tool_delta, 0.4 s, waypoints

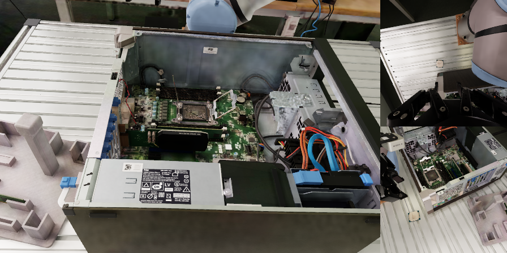R -78 277 620, -4 97 -26, 99 0 -13, 57. Camera 492, 6 73 68, 100 -8 0

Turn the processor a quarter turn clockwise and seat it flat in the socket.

R517480501501494503499
